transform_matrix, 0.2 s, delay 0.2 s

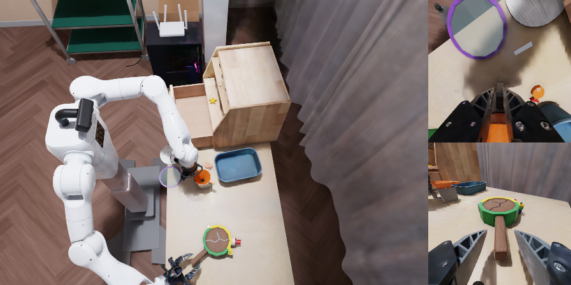R 400 -482 52, 75 54 -38, 58 -82 0, 51. L 418 -60 64, 7 -4 -100, 52 85 0, 14. Camera 472 -586 1431, 5 46 -89, 100 -9 1
right matrix: 0.311 0.579 0.754 0.400 0.219 -0.815 0.536 -0.482 0.925 -0.002 -0.380 0.052; gripper: 0.051
left matrix: -0.849 0.524 0.069 0.418 0.522 0.852 -0.043 -0.060 -0.082 -0.001 -0.997 0.064; gripper: 0.014

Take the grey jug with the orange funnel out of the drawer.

right matrix: 0.311 0.578 0.754 0.399 0.218 -0.816 0.535 -0.482 0.925 -0.002 -0.380 0.052; gripper: 0.050
left matrix: -0.851 0.520 0.073 0.421 0.518 0.854 -0.046 -0.060 -0.086 -0.001 -0.996 0.063; gripper: 0.000
